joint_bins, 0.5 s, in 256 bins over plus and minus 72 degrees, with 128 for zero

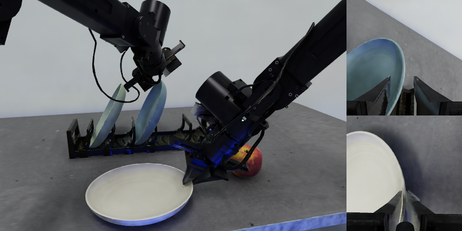R joints 45 87 38 -5 -2 48, 247 -43 34, 38 44 -81, 5 -89 -46, 5. L joints -39 115 95 -10 -18 -49, 489 -31 198, 82 -29 -49, 5 -82 56, 28. Camera -213 88 314, 93 -21 -29, -22 -98 0

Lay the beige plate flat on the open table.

128 130 125 134 127 128 0 130 141 143 126 130 129 76
